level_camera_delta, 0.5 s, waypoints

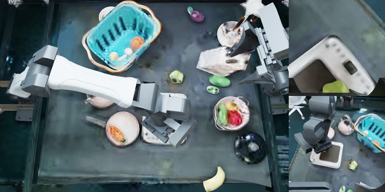R 237 506 212, -73 68 -11, -14 2 99, 74. L 46 745 112, 30 92 -26, -66 0 -76, 45. Camera 801, 0 96 27, 100 0 0

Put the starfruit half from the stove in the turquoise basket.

R500500500 L494467507500501498455
